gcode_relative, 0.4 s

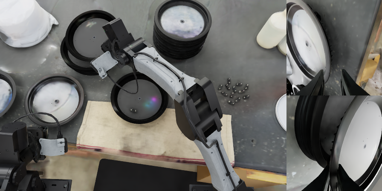R 484 95 110, 54 40 -74, 42 63 65, 10. L 183 295 56, 67 -2 -74, -74 0 -67, 25. Camera -33 -28 840, 42 0 -91, 4 -100 2

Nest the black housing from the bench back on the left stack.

T1 G91 G1 X-0.5 Y-0.2 Z-0.5 A0.1 B0.1 C0.1 S0.0
T2 G91 G1 X0.0 Y0.0 Z0.0 A0.0 B0.0 C0.0 S26.3
